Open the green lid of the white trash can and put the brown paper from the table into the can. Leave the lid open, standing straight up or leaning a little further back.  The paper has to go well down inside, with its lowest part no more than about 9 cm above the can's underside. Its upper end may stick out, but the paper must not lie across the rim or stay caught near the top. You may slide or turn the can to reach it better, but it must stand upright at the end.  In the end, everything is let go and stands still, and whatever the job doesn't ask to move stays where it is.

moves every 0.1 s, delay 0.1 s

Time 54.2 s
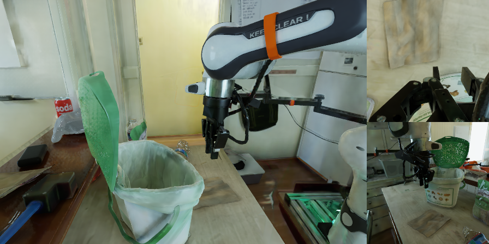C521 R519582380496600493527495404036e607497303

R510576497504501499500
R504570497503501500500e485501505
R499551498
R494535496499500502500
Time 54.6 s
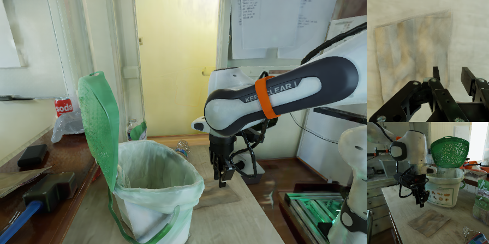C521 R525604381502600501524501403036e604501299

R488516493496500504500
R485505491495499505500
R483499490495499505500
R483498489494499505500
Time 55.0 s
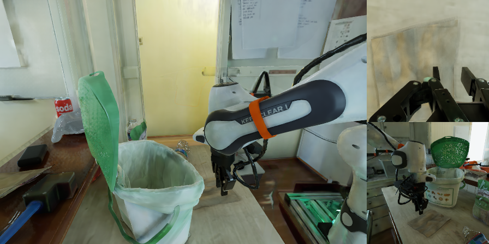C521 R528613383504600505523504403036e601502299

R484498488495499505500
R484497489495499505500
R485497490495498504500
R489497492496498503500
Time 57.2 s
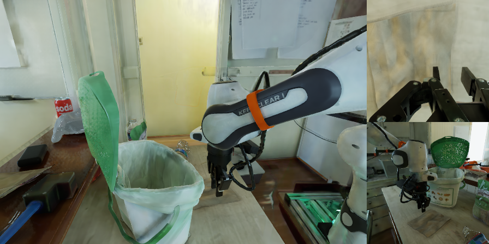C521 R524613380500600500524500403036e601499302

R501501498
R501500498
hold
hold
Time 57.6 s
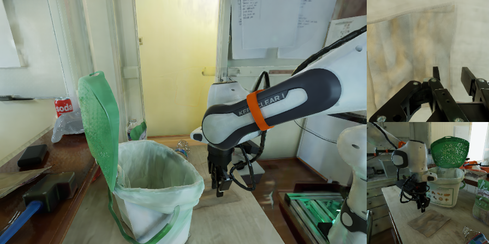C521 R524613380500600500524500403036e601499302

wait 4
R498502500
R496504499
R496505499
R494508498
R492510498
R492510500
R490510502
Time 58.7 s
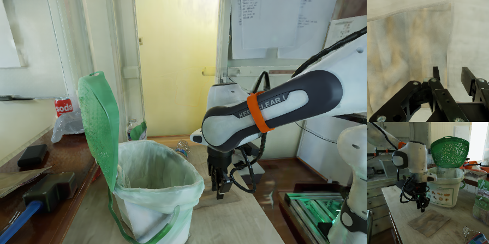C521 R524614378500600499524499403036e601500302

R488510504501502501500
R487508505
R486509505
R485509504
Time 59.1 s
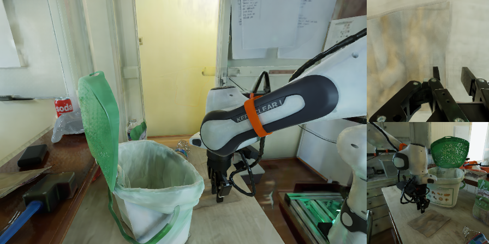C521 R524616378501600499524498403036e599500302

R486509504
R486510504
R487510504
R487509504
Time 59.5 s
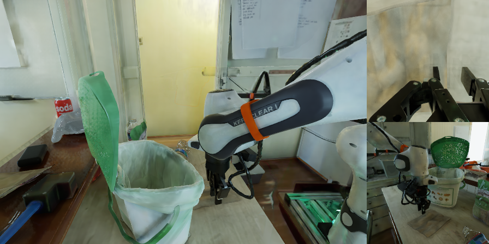C521 R523618378501600499524499403036e598501302

R488510504
R489511504
R489510504
R489511504
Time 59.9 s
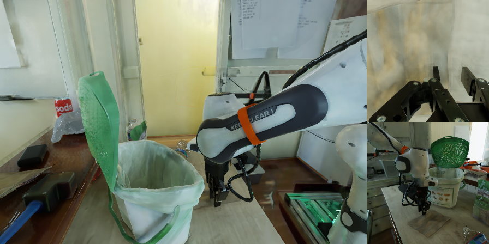C521 R522621377501600499523499403036e596501302

R489511504
R489510504
R490511504
R490512504
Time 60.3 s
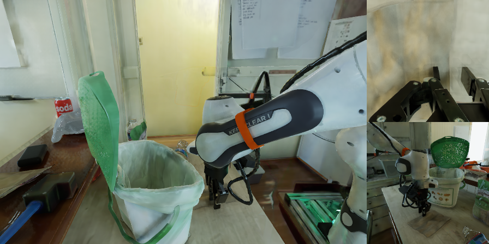C521 R522623378501600499523499403036e595502302

R500500500500500500500
R500500500
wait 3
Re500500500
Re500500500
R501501500500500500465
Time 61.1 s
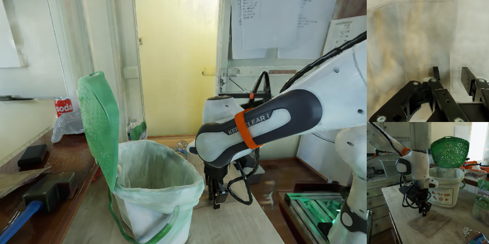C521 R522623378501600499523499403036e595502303

R501501500500500500465
R501501499500500500468
R501502498500500499478
R502502500500500499488
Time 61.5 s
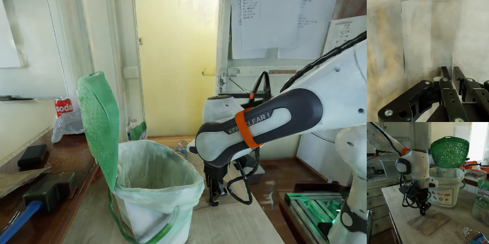C521 R521622378501600500523499403013e595502303

R502502501500500499492
R501502501500500499492
R501502501500500499492
R501502501
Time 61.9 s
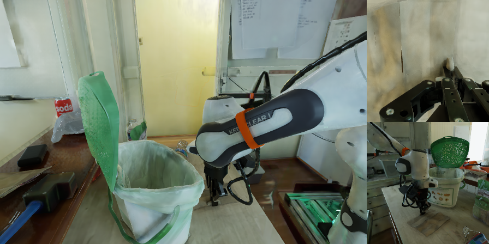C521 R522622377501600499523499403009e595502302

R501502501
R501502501
R501502501
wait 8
R501494502
R500486502
R500472503500499500492
R499458503499499501492
R498434501500490503492
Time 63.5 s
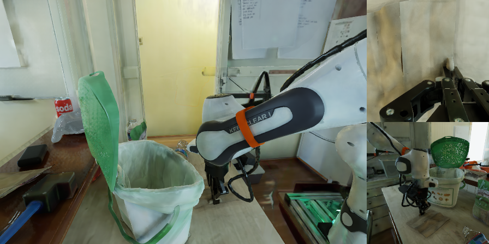C521 R523620379503600500524499403009e597501303

R498416499500482505492
R499405497500474507492e555486495
R501401496500470508492e556488496
R502400495500467508492
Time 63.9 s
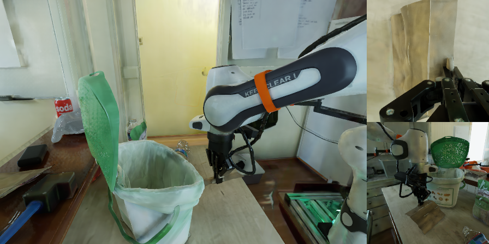C521 R524599381501600500540500408009e606497303

R503401495500466508492
R503400495501465508492
R503399494501465508492
R501399492501465507492
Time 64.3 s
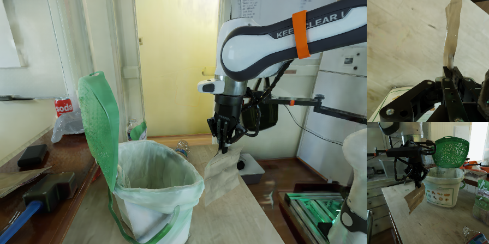C521 R527573382495600499567502426009e618494303

R499400490500464507492
R490405487500464507492
R483409485499464507492
R468417480498463507492
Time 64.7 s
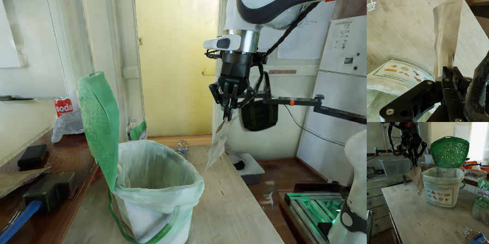C521 R528550382491600499585507448009e624493305

R458423476498463507492
R441434470497463506492
R429443466497464506492
R417457461497467505492
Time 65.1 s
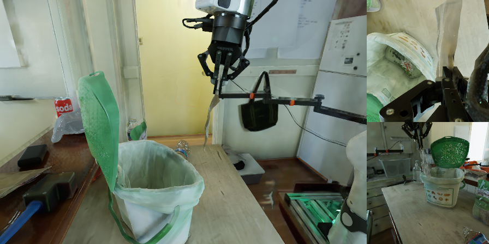C521 R516529377486599497598513483009e623486315

R411467458497470504492
R408474460497473505492
R407476462496475506492
R423476469495482506492
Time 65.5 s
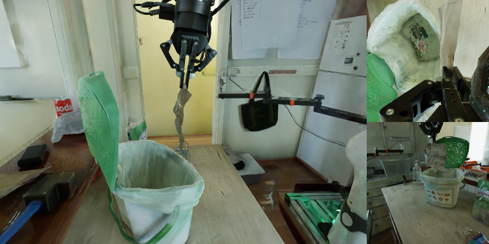C521 R494525367487599495598513512009e614480333

R438475474493487506492
R460476482492493505492
R475479486492496504492
R485483486494498503492
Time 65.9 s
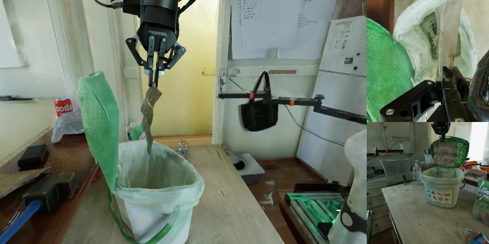C521 R478523363486599492595516525009e605479354

R492486484496499502492
R495488482
R497489482
R499491485
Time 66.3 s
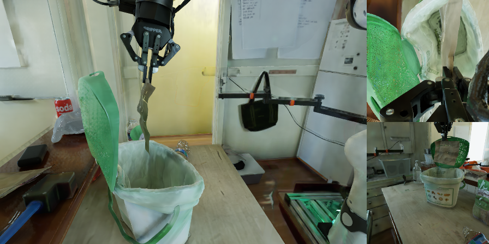C521 R475521362484598488595519525009e603479360

R501495492
R502498499
R502501503
R502501503
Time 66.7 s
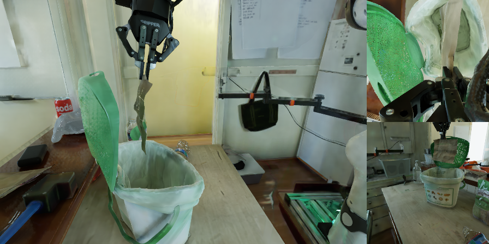C521 R475519359483598488595519526009e602479359

R501501503
R501501502
R501500502
hold
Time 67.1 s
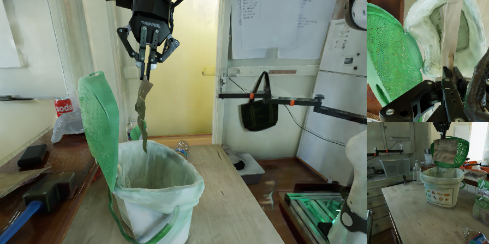C521 R475519359484598487595519525009e602479360

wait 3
R500511500
R499522499
R498544498
R496563497
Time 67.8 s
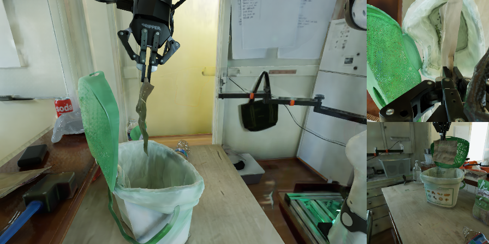C521 R476521359485598487595518525009e602479359

R495576499
R496582501502500503492
R496582502502500503492
R496581503502500503492
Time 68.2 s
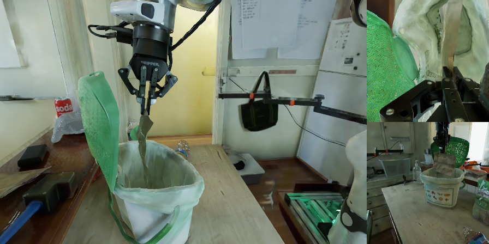C521 R474541357486598486595517525009e603479357

R496576503502500503492
R495572501501499503492
R494564499
R493557496e488508542
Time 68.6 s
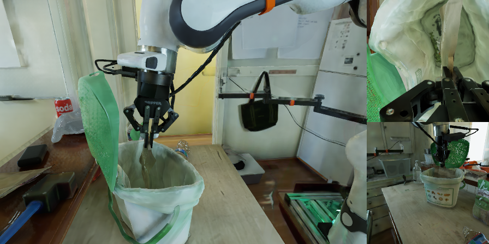C521 R475560359485598488595517525009e603479357

R492551494e487510544
R491547492498500503492
R491537493497501503492
R492529493497501503492
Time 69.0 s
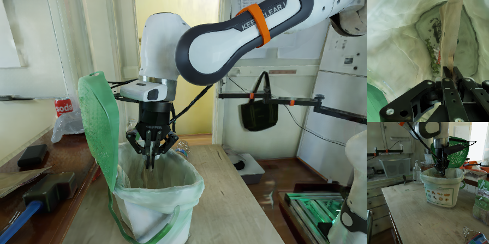C521 R474576359486598490595517526009e600481367

R492519493498501503492
R493512495
R494508496
R495506497
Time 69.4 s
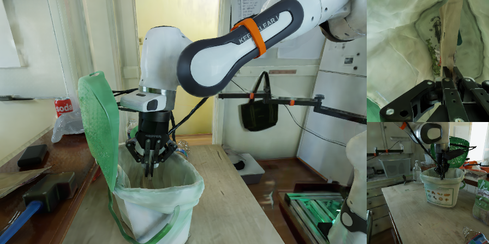C521 R474581358485598488595517526009e598483372

R495506497
R495506498
R497506498
R499505499
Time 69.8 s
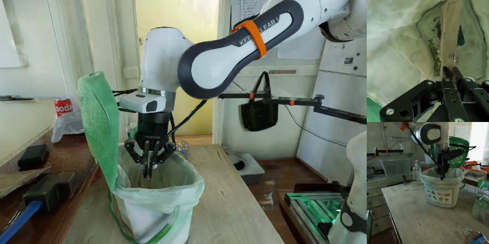C521 R473581358484598488595519525009e598483372

R499503500
hold
hold
hold
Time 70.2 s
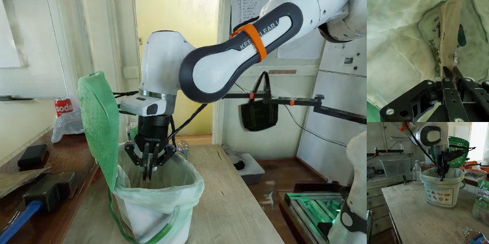C521 R472582358483598488595520525009e598483372

hold
hold
R500499500500500500527
R500499500500500500527
R500499500500500500525
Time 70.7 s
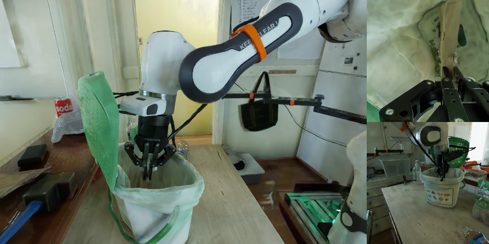C521 R472583358483598488595520525015e598483372

R500499500500500500516
R500499500500500500506
hold
hold
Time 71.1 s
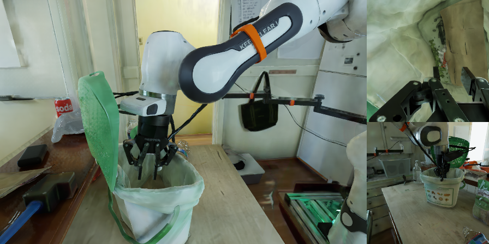C521 R472583358483598488595520525035e598483372

hold
hold
hold
hold
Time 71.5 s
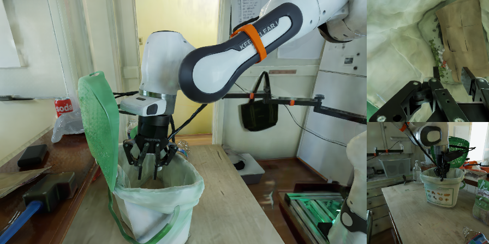C521 R472582358483598488595520525035e598483372

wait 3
R502486501
R503473502
R506448505
R511428508
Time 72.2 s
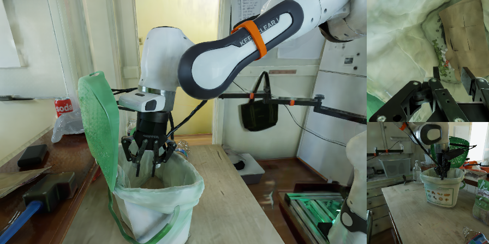C521 R471579358481597487595521524035e599482370

R514418510501498498500e519488414
R516416510503497497500e514492414
R515436507505497497500
R513454503505497497500
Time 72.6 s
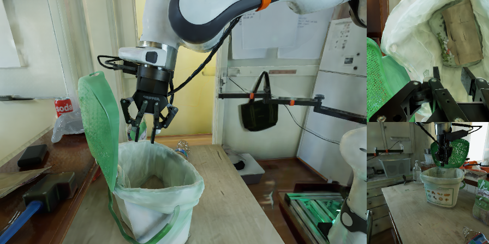C521 R472555361481597485595522522035e604479357

R511476501503497498500
R510490502500498498500
R508498502498498498500
R507501501497497498500
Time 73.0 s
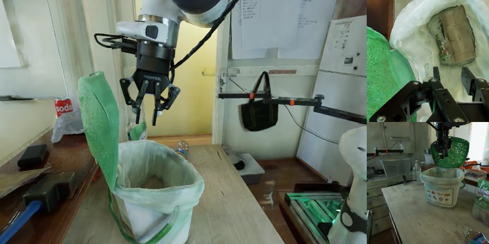C521 R474546361481598490595521523035e604479346

R506501499497497498500
R506501498497497498500
R505501499498498499500
R503500499
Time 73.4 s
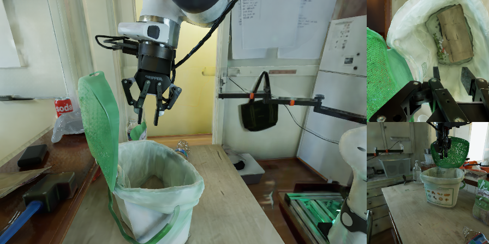C521 R475546361483598489595520525035e604479346

hold
hold
hold
hold
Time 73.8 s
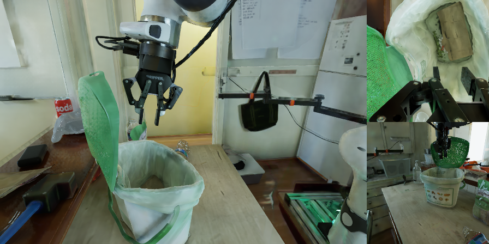C521 R475546361483598487595520525035e605479345

hold
hold
hold
hold
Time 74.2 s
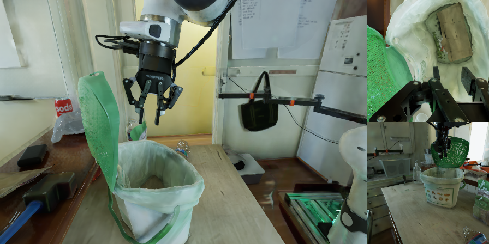C521 R475546361483598488595520525035e605479344

hold
hold
hold
hold
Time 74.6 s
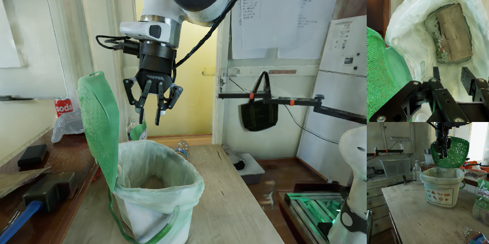C521 R476546361483598488595519525035e605479344

hold
hold
hold
hold
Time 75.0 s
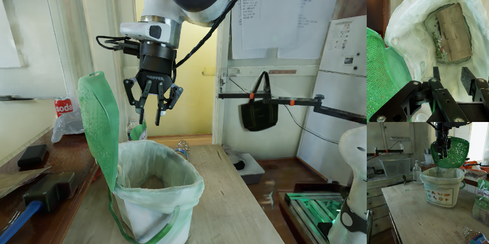C521 R476546361483598488595519525035e605479344

hold
hold
hold
hold
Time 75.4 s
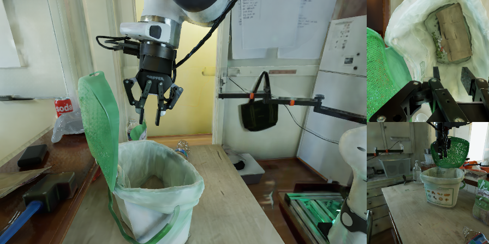C521 R476546361483598488595519525035e605479344

done
